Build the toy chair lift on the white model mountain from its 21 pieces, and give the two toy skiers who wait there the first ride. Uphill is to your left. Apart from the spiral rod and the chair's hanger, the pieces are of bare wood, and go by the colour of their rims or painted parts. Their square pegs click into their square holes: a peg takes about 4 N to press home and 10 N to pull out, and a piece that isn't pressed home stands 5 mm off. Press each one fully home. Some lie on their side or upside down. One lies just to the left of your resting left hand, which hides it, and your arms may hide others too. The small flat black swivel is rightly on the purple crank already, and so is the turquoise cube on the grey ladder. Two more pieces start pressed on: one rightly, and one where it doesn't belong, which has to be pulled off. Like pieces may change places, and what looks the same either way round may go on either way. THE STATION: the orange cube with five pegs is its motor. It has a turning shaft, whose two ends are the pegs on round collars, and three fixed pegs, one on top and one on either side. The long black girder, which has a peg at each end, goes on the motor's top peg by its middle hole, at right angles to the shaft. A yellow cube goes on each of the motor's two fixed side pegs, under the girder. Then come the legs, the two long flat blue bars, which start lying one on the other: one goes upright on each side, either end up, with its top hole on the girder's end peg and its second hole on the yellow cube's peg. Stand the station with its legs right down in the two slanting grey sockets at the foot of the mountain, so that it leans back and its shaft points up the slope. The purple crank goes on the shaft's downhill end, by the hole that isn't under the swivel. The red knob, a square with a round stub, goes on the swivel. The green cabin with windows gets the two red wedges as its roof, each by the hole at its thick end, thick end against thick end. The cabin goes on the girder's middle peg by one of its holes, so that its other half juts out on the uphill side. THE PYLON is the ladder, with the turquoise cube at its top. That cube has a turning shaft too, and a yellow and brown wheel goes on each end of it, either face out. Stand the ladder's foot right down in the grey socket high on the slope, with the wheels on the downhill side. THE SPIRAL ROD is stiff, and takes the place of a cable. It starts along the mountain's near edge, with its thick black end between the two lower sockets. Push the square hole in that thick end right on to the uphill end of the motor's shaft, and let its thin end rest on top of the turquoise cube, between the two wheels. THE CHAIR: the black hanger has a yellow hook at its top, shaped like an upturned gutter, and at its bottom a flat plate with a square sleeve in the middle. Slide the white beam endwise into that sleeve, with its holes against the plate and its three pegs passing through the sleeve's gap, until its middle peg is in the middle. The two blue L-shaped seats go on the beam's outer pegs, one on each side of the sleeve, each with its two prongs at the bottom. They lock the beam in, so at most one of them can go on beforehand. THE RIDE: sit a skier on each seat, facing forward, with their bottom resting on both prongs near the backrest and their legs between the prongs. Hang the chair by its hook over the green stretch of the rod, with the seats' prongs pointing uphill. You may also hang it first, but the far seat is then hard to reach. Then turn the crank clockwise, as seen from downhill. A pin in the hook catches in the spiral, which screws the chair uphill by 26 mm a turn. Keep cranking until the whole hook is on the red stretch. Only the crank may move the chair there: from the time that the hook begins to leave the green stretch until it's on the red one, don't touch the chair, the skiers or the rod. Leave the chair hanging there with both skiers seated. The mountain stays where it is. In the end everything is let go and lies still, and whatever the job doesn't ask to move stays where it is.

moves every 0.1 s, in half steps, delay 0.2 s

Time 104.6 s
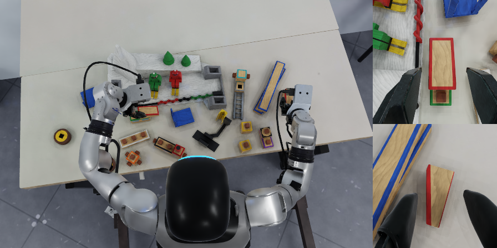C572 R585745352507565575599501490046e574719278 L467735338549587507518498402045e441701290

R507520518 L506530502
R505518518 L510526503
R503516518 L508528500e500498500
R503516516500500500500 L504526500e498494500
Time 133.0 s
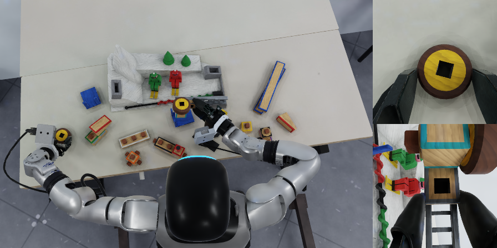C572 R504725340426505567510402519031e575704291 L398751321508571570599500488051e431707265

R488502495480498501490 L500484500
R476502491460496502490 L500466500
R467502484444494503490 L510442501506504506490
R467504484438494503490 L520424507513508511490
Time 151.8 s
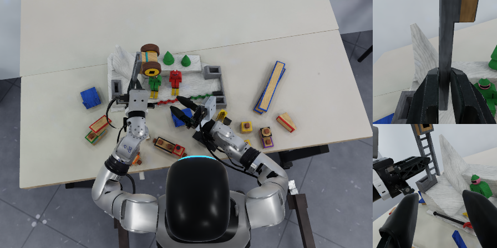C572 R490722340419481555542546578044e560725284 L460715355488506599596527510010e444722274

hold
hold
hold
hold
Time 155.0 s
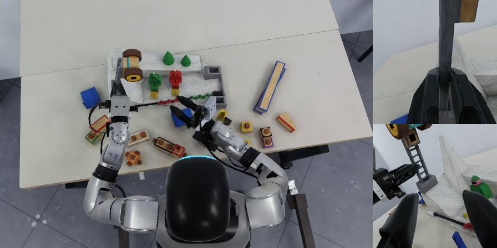C572 R490722340419481555542546578044e560725283 L448715352489500599596527511010e439721265

L500518498492498500491
L500512496
L502512496
L500512498
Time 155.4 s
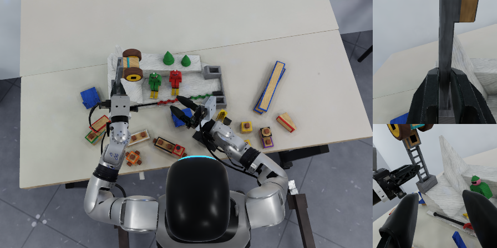C572 R490722340419481555542546578044e560725283 L448716352488501599596527511010e440721266

L500512498
L500512498
L500512498
L500510498
L502508498
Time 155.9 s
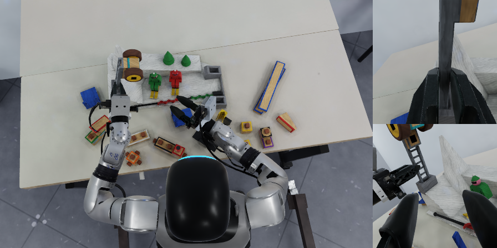C572 R490722340419481555542546578044e560725283 L448716352488502599596527511010e440721266

L502506498
L502504500
L502504500
hold
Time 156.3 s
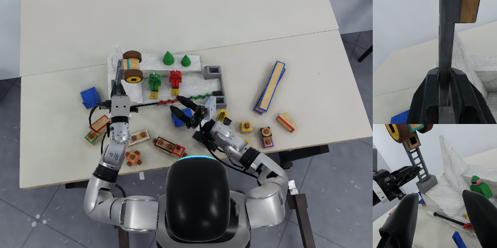C572 R490722340419481555542546578044e560725283 L448717352487503599595527511010e440721265

hold
L498510500
L494516500
L492522502498500500491
L494518502
L496512502498500500491
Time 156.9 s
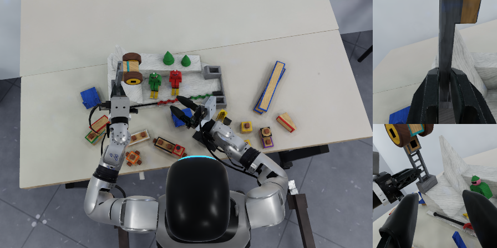C572 R490722340419481555542546578044e560725283 L447719352487504599596527511010e440721265

L498506502
L498508500
L498510500498500500491
L498510500
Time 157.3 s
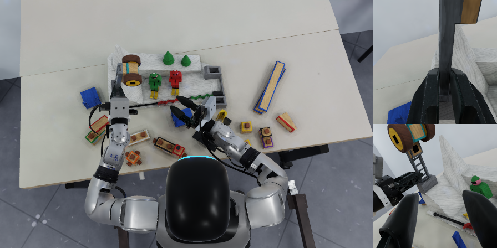C572 R490722340419481555542546578044e560725283 L447721352487505599596526511010e440722264

L500506502
L500500502498500500491
hold
hold
hold
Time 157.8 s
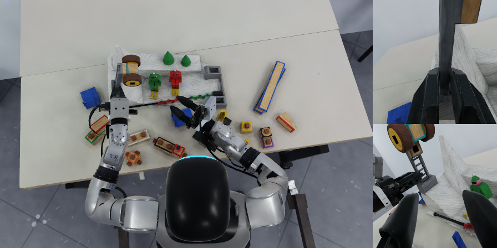C572 R490722340419481555542546578044e560725283 L447721352487504599596526511010e440722264

hold
L500500502500500500515
L500500502500500500515
L498500502502498500512
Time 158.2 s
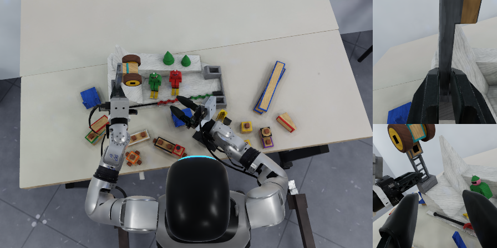C572 R490722340419481555542546578044e560725283 L447721352488505599596526511011e440722264

L500488502506500500500
L500488502
L500490500
L500492500
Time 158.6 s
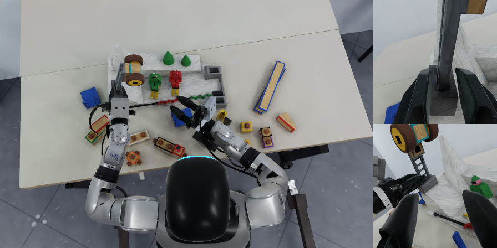C572 R490722340419481555542546578044e560725283 L447723352488507599596526510023e440722264

L500494500
L500496500
L501496484
L504496466
L506494456
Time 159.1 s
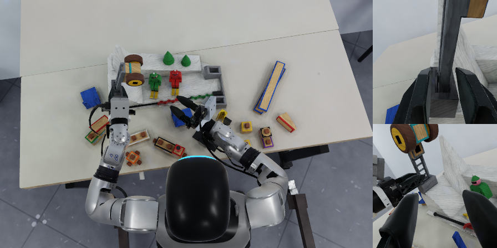C572 R490722340419481555542546578044e560725283 L447722352488506599596526510023e440722264

L508492456
L505494472
L503496488
hold
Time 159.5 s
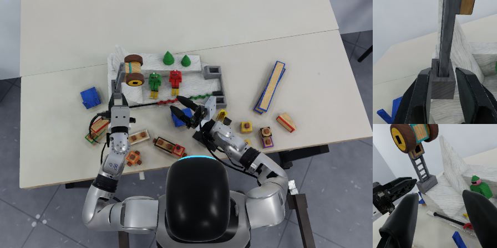C572 R490722340419481555542546578044e560725283 L447721345487505599596527511023e439721258

L498504498
L498504498
L498504498
L500504498
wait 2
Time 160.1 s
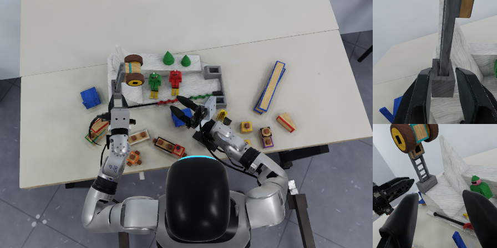C572 R490722340419481555542546578044e560725283 L448721344487505599596526511023e439721257

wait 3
L513506491494520502500
L527512479490540505500
L538512472488556507500
L542510472488560505500
L540512472486560505522
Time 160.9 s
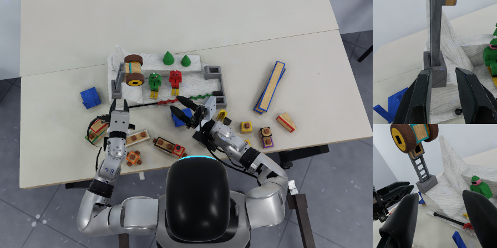C572 R490722340419481555542546578044e560725283 L450724341502511599596529495023e436718254

L538514470486558505522
L538514470486558507512
L538516468484558507500
L536518468484560507500
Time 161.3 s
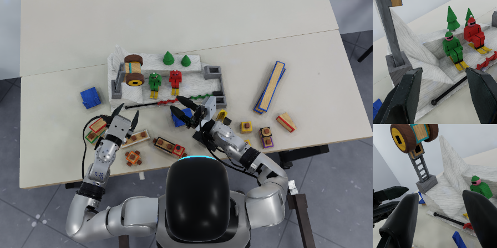C572 R490722340419481555542546578044e560725283 L458726336537521591586530458044e433712252

L536520466482560507500
L534524464482560507500
L534526462480558507500
L534528462480558507500
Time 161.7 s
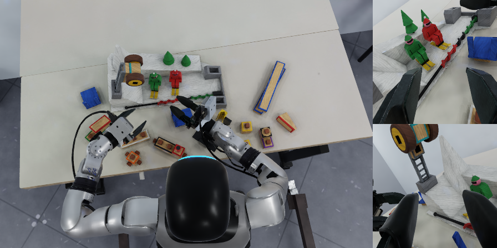C572 R490722340419481555542546578044e560725283 L466729330566531569562529427044e431709255

L534528462479560509500
L532530462479560511500
L532534460477558511500
L530534458477558511500
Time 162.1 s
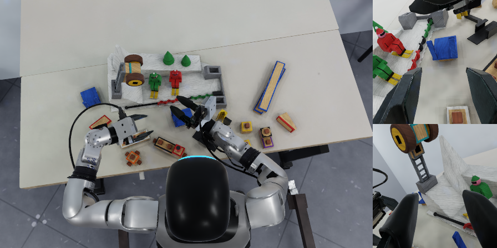C572 R490722340419481555542546578044e560725283 L474732323586540532525522406044e432709264

L530532458477560511500
L530532458477560511500
L530532460479560511500
L526530463481554511500e525492555
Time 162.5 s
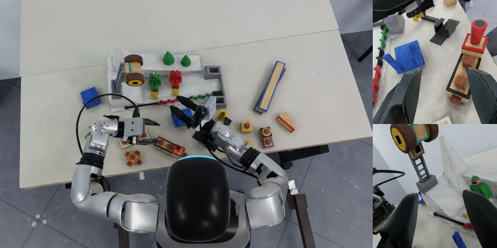C572 R490722340419481555542546578044e560725283 L480735317589546500493513401044e435711272

L522526467483548511500e517472555
L511540473486532507500
L509556478486520503500
L503542490492508502500
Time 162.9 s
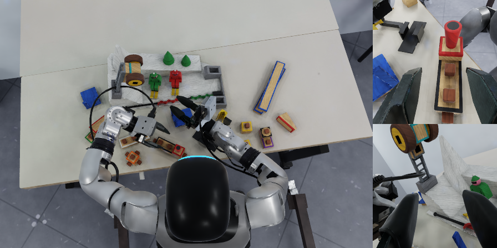C572 R490722340419481555542546578044e560725283 L485739312580550468461503408044e439710282

L500516500
hold
L500498506
L500496506
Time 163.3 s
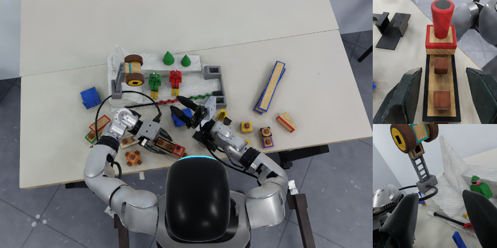C572 R490722340419481555542546578044e560725283 L485745309577549460455498411044e442711284

L500496506
L502496504
hold
hold
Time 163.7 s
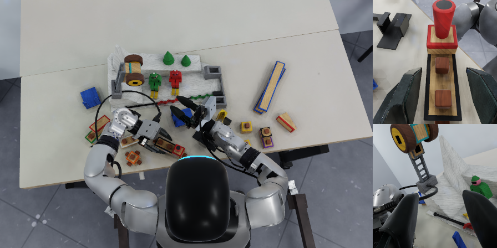C572 R490722340419481555542546578044e560725283 L485745310578549461456498410044e442711285

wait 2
L512512495
L523520489
L523522487
L521520487502502502500
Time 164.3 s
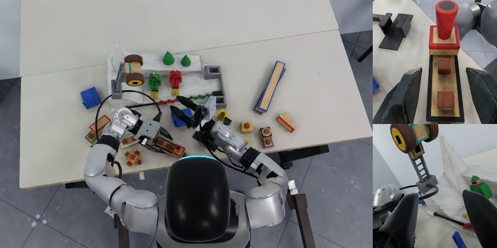C572 R490722340419481555542546578044e560725283 L486746310578549461456499410044e442711285

L519518487e500494504
L519518487e500492506
L517514487
L513510489
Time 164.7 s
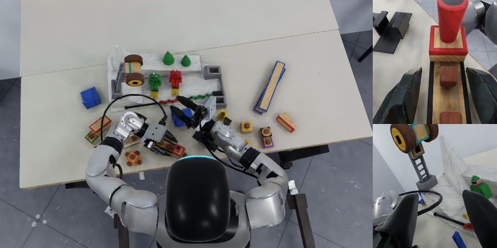C572 R490722340419481555542546578044e560725283 L490749308578550462456499410044e442712285

L513506491
L515508491
L515510489
L513512489
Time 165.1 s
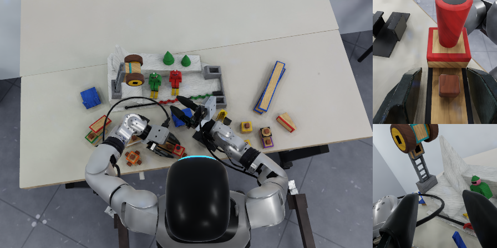C572 R490722340419481555542546578044e560725283 L492750307578550462456500410044e442711285

L507510490
L504508492e502494506
L502506492e500494506
L502508492
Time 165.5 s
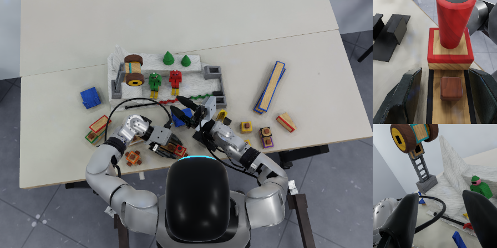C572 R490722340419481555542546578044e560725283 L494751307578550462456500410044e443711285

L500506492498502502472
L500506492498502502472
L500506494498502502484
L500506494498500502487
